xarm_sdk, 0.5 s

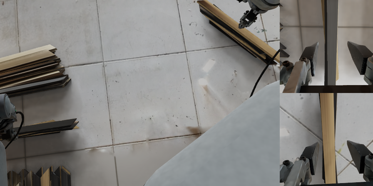R 309 -530 121, 8 2 -100, 24 -97 -1, 46. L 460 268 122, 4 7 -100, 89 -46 0, 46. Camera 113 50 1188, 19 -14 -97, -60 -80 0
right.set_servo_cartesian([308.8, -529.9, 120.7, -179.7, -4.7, 13.7])
right.set_gripper_position(387)
left.set_servo_cartesian([459.8, 267.8, 121.9, 179.7, -5.0, 62.7])
left.set_gripper_position(384)

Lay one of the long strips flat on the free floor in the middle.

right.set_servo_cartesian([308.9, -529.8, 120.8, -179.8, -4.7, 13.8])
right.set_gripper_position(381)
left.set_servo_cartesian([455.4, 267.1, 87.0, 179.8, -4.9, 62.6])
left.set_gripper_position(379)
